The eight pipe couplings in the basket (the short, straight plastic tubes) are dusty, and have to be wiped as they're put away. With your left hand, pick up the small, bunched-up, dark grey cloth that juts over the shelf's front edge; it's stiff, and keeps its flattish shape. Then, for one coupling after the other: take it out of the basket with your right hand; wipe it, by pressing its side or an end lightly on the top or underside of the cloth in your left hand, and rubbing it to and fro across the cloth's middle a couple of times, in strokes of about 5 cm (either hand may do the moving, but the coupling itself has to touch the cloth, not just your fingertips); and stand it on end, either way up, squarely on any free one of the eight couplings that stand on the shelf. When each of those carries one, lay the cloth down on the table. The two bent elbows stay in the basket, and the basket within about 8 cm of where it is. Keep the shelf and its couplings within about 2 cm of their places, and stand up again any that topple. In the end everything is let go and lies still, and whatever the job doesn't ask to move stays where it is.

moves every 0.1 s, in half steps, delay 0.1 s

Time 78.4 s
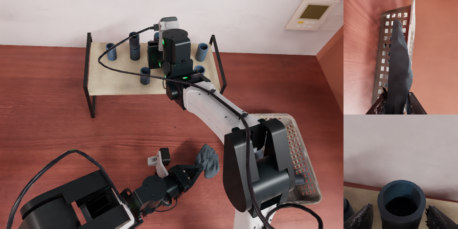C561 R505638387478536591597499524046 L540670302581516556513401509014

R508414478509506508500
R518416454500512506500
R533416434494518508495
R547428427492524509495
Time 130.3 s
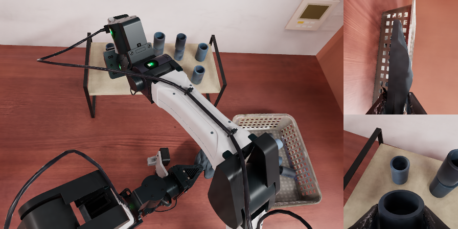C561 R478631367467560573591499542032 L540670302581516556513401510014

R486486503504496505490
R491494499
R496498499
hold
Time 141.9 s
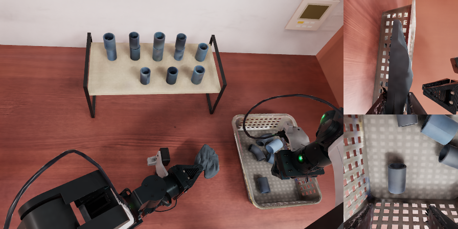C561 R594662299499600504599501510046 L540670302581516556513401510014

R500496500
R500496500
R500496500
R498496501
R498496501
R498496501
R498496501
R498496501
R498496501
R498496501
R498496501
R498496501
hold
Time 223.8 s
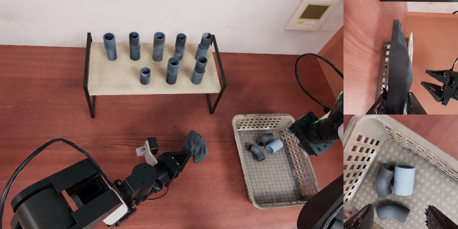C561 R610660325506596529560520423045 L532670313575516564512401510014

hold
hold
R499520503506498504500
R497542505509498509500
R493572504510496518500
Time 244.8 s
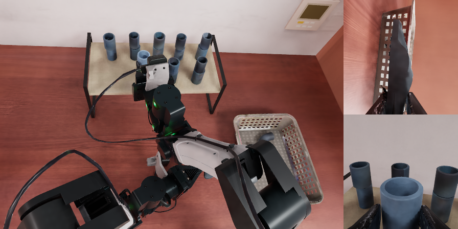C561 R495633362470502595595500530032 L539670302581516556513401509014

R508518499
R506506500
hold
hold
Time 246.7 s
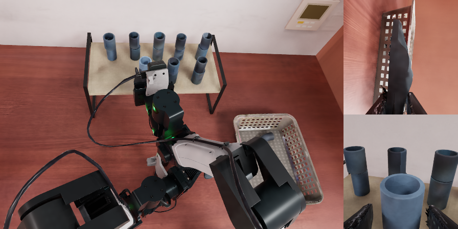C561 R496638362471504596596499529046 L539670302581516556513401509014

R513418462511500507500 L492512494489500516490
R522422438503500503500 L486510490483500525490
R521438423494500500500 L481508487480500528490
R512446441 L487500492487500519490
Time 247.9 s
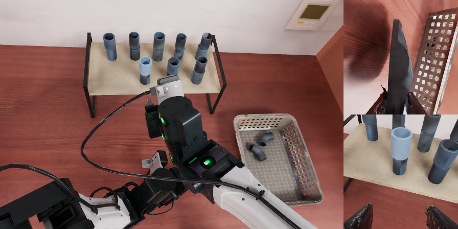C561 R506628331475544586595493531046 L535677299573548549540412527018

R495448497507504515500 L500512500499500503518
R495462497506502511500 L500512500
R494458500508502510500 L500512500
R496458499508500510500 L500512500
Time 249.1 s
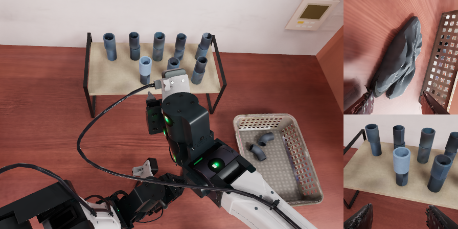C561 R506621331474540588596499529046 L527682294572550549541413528040

L456458470
L461468473
L464478474
L465478476
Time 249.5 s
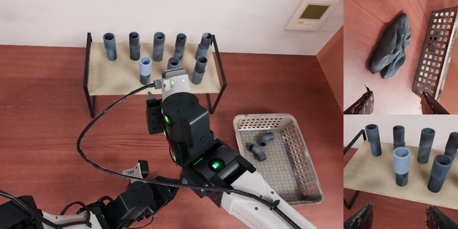C561 R506620330474539588596499529046 L521674290573548549540413527040

L470478480
L473488482
L473492482
L473496482
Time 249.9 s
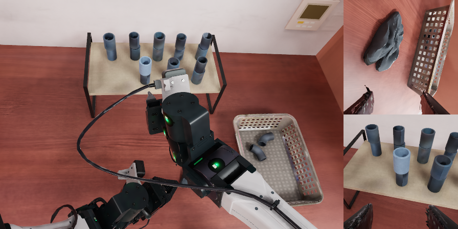C561 R506620330474539588596499529046 L520670288573547549539412527040

L473496484
L475496483
L476500485
L478504486
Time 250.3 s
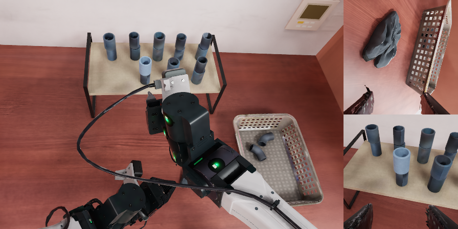C561 R506620331474539588596499529046 L518667287573547549539412526040

L481510487
L481514487
L481512487
L481514487
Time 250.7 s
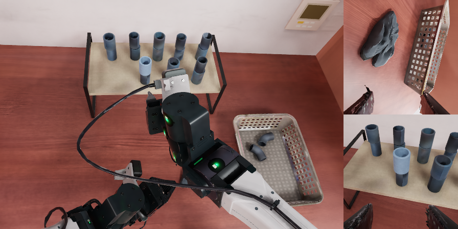C561 R506620331474539588596499529046 L518667287573547549539412526040

L487508492
L492504496
L497502497
hold
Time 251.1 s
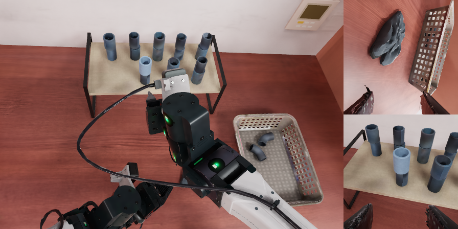C561 R506620331474539588596499529046 L516668286572549549540413527040

hold
hold
hold
hold
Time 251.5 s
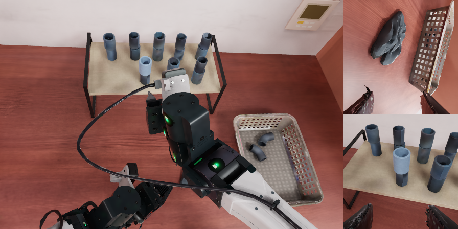C561 R506620331474539588596499529046 L516668286572549549540413528040

hold
hold
hold
hold
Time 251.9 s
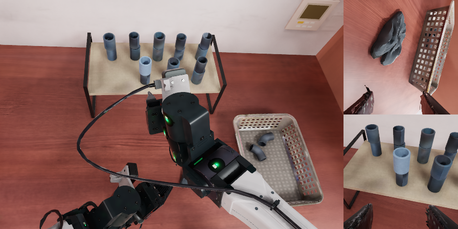C561 R506620331474539588596499529046 L516668286572549549540413528040

hold
hold
hold
hold
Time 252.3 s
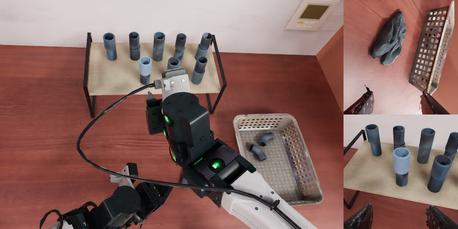C561 R506620331474539588596499529046 L516668286572549549540413528040

done
